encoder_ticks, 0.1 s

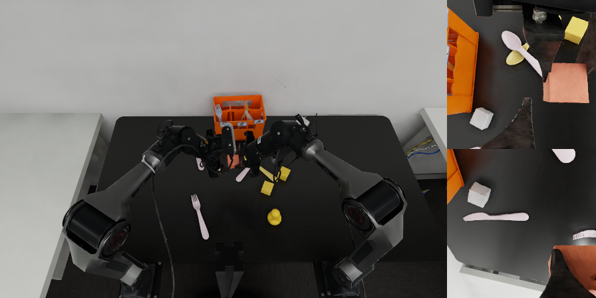R joints 33 101 -82 26 55 103, 314 -4 162, 12 52 -85, -98 -9 -19, 30. L joints -30 89 -74 -25 52 68, 306 42 193, 21 -50 -84, -98 -7 -20, 69. Camera -97 46 880, 54 0 -84, -1 -100 0
2429,3195,1119,2345,2671,3224,30,1712,3056,1207,1758,2641,2821,69

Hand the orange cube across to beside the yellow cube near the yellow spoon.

2425,3193,1123,2345,2670,3222,0,1773,2986,1221,1704,2693,2878,70
